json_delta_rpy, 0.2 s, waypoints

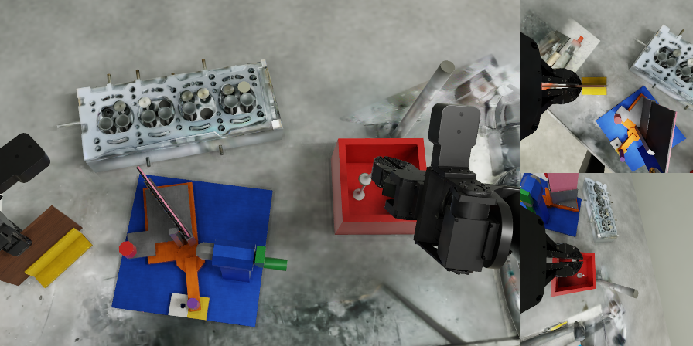R 412 -199 207, 59 9 -80, -8 -98 -17, 5. L 364 379 145, -1 0 -100, -76 -65 1, 5. Camera 156 16 993, 32 -3 -95, -9 -100 0

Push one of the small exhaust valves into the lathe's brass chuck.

{"right": {"position": {"x": 20.2, "y": 57.5, "z": 15.2}, "rotation": {"roll": 12.7, "pitch": -7.1, "yaw": 5.4}, "grip": 0.00}, "left": {"position": {"x": -0.1, "y": 1.3, "z": 0.0}, "rotation": {"roll": 0.5, "pitch": -0.2, "yaw": 0.0}, "grip": 0.29}}
